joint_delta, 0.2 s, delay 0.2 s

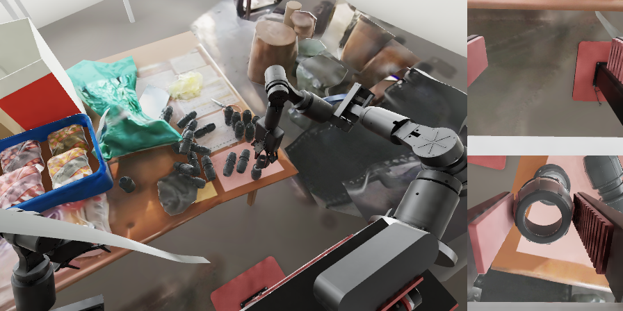R joints -43 65 74 -102 58 124 -41, 411 -194 152, 0 2 -100, 98 22 0, 45. L joints 51 73 -97 -114 -47 143 -49, 364 469 168, -1 -1 -100, 1 -100 1, 86. Camera 27 175 1036, 44 -27 -85, -50 -87 2

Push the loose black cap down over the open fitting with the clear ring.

R499503497503496496498488
